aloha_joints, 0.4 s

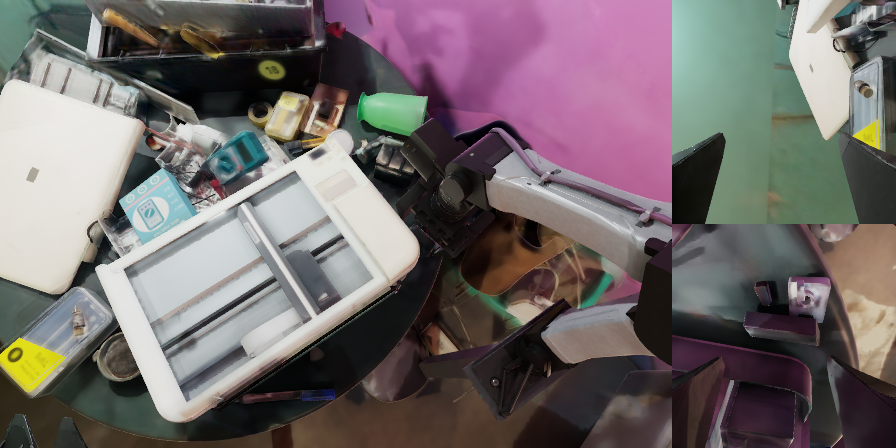R joints 6 90 57 -53 5 85, 268 -252 48, 8 -8 -99, -98 -19 -6, 78. L joints 39 51 20 6 73 112, 284 330 191, 80 -59 -12, -12 3 -99, 86. Camera 150 7 764, 28 -18 -94, -53 -85 1
[0.673, 0.892, 0.348, 0.110, 1.280, 1.946, 0.99, 0.106, 1.571, 0.989, -0.922, 0.091, 1.488, 0.90]

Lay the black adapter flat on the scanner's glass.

[0.673, 0.892, 0.348, 0.110, 1.280, 1.946, 1.00, 0.087, 1.693, 1.004, -0.902, 0.087, 1.470, 0.90]
